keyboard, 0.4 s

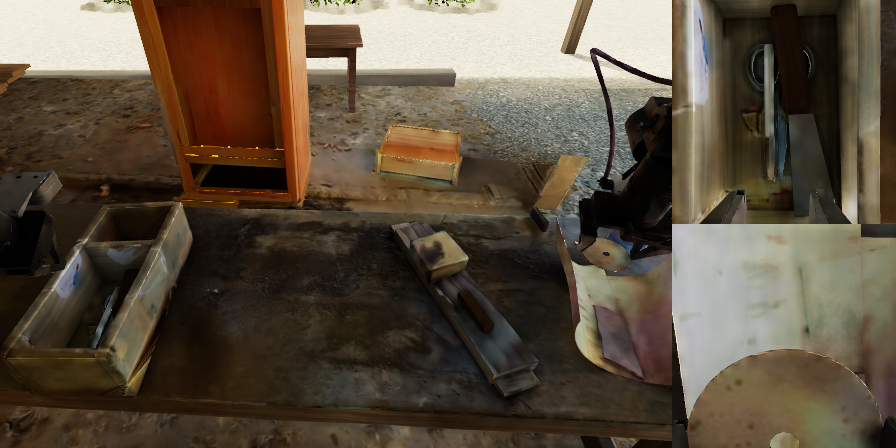R 426 428 474, 9 97 22, 95 -2 -31, 69. L -368 357 370, 1 88 48, 100 -1 0, 22. Camera 558, 0 62 78, 100 0 0

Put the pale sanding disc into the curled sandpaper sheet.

R> d32 f18 w2 i1 e1 x41
